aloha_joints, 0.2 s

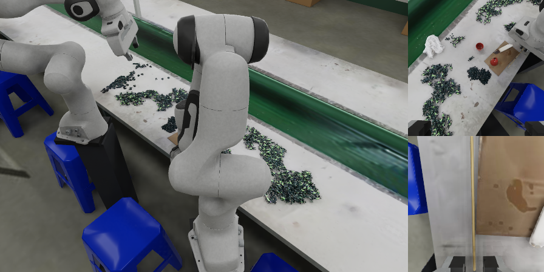R joints -12 20 10 -158 -51 170 56, 180 -100 22, 0 -10 -99, 100 -8 1, 14. L joints 9 -74 12 -170 9 111 57, 212 237 376, 17 -20 -96, -80 -60 -1, 78. Camera -339 -629 941, 51 46 -73, 67 -74 -1
[0.160, -1.289, 0.216, -2.965, 0.165, 1.941, 1.002, 1.00, -0.213, 0.357, 0.172, -2.756, -0.883, 2.966, 0.982, 0.19]

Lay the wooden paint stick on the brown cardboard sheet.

[0.160, -1.289, 0.216, -2.965, 0.165, 1.941, 1.002, 1.00, -0.197, 0.408, 0.160, -2.714, -0.897, 2.969, 0.985, 0.19]
